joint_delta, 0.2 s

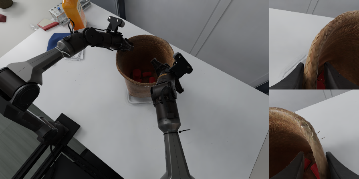R joints 43 116 -106 -27 41 69, 486 11 229, 73 19 -66, -10 -92 -38, 29. L joints -2 103 -82 -34 32 17, 505 233 218, 69 -27 -67, -10 -95 29, 29. Camera 157 -50 762, 30 22 -93, 58 -81 0

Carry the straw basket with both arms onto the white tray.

R495505511489488481501 L505504505478494494501
